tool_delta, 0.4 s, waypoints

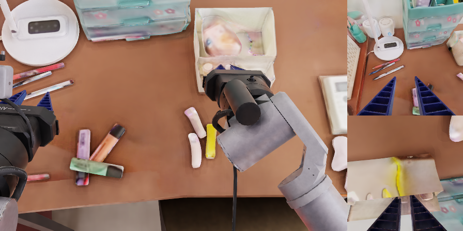R 107 806 398, -8 75 65, -100 -8 -2, 17. L -223 649 273, 6 58 81, 100 0 -8, 37. Camera 873, 0 94 34, 100 0 0

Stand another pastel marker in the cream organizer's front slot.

R500498500501500499497 L500500500500500500499
